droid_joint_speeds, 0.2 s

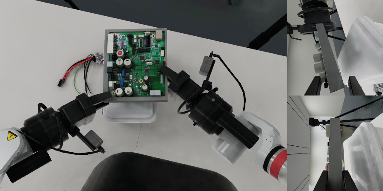R joints -55 -42 82 -75 -51 -36 2, 399 9 215, 46 89 -9, -4 -8 -100, 22. L joints 11 30 -11 -111 -68 -26 96, 300 139 211, 60 -75 -28, -20 19 -96, 44. Camera 178 9 1075, 17 4 -98, 24 -97 0

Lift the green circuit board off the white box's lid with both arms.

[0.00, 0.00, 0.00, 0.00, 0.00, 0.00, 0.00, 1.00, -0.09, -0.83, 0.45, 0.70, 0.64, -0.91, 1.05, 0.49]
